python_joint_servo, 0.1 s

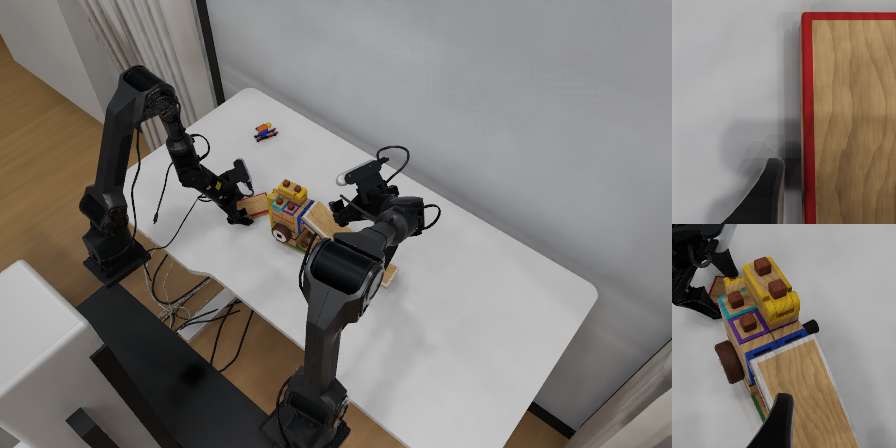R joints 8 99 -63 68 52 -107, 359 -71 268, 22 78 -58, 96 -28 0, 77. L joints -2 119 -29 24 -27 -1, 311 249 17, 43 -22 -87, -43 -90 1, 86. Camera -242 -561 1182, 46 40 -79, 66 -75 0
right.servo_j([0.138, 1.728, -1.108, 1.192, 0.901, -1.864])
right.gripper.move(0.077)
left.servo_j([-0.040, 2.083, -0.512, 0.420, -0.467, -0.017])
left.gripper.move(0.086)

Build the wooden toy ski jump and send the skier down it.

left.servo_j([-0.039, 2.083, -0.526, 0.421, -0.472, -0.006])
left.gripper.move(0.085)
